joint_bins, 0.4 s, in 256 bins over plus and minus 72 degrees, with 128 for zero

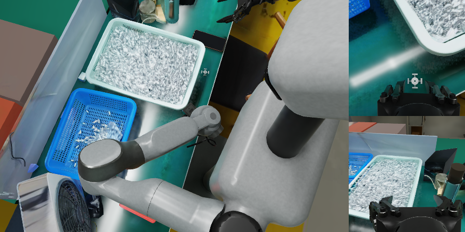R joints 43 -54 -65 123 55 -34 -51, 300 -452 298, 75 31 -58, 38 -93 -1, 89. L joints 158 87 -87 -118 -145 -18 -72, 243 -79 30, 30 -9 -95, -31 -95 0, 45. Camera 149 207 1109, 14 -27 -95, -89 -45 0

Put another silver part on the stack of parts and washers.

128 128 128 128 128 128 128 255 130 129 130 130 130 126 129 133
